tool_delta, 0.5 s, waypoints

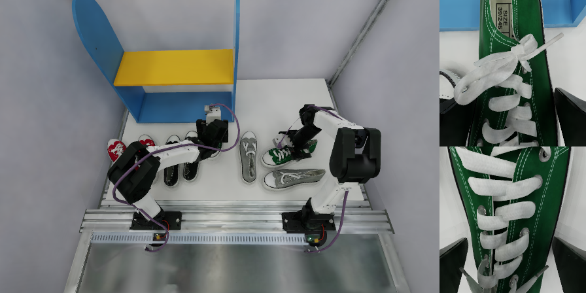R 311 829 405, -34 93 -13, -29 2 96, 84. L -49 769 483, 1 50 87, 100 1 -1, 79. Camera 859, -2 88 47, 100 3 0

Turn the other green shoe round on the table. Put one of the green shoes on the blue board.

R533502414494509519502 L500500500500500500459
